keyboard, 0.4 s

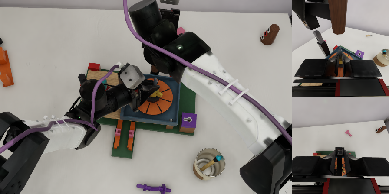R 61 615 487, 10 50 86, 99 0 -11, 28. L 54 721 394, 86 0 51, 51 -1 -86, 11. Camera 863, 4 90 44, 100 -4 0

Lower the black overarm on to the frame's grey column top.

R> d1 f3 x28 L> x11
